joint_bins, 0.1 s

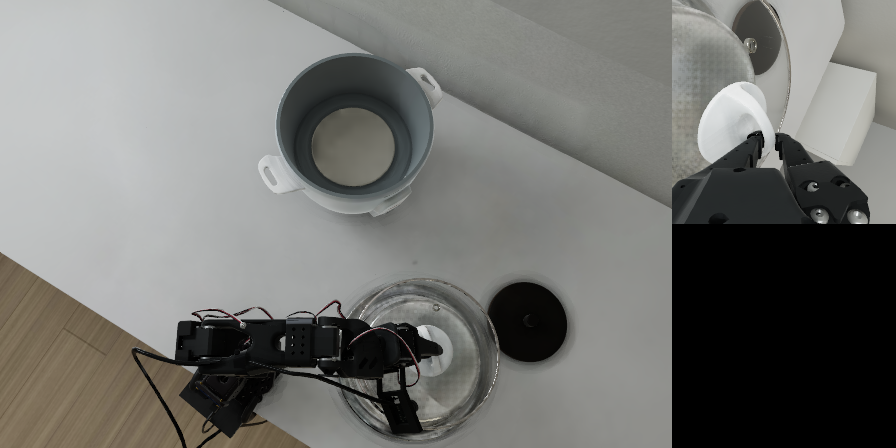R joints 52 -33 25 43 8, 155 -198 186, 48 -67 -57, 47 -35 81, 6. Camera 65 -112 891, 19 15 -97, 61 -79 0

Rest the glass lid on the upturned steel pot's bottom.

128 126 137 121 129 0
